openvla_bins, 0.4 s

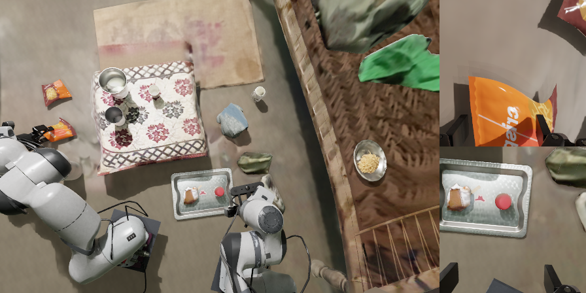R 82 240 1006, -14 13 98, 97 -16 17, 88. L -850 -65 1265, 28 -34 90, 59 -68 -44, 70. Camera 1386, 15 -13 -98

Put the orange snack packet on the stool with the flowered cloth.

128 128 128 128 128 128 253 130 121 128 125 122 128 202
